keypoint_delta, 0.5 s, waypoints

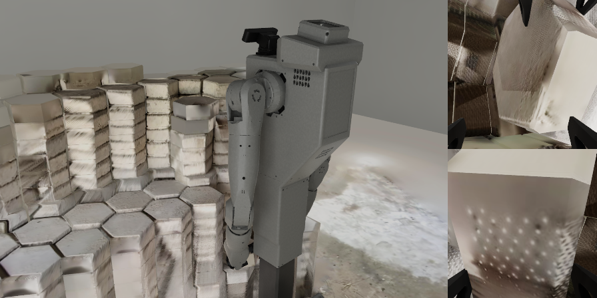R 174 1257 1824, -76 55 34, -51 -83 21, 82. L 66 1194 1715, 8 44 89, 41 80 -43, 89. Camera 1836, 0 34 94, 100 0 0

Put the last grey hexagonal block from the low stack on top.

R489472504483473500519538486 L500500500502504498498496502
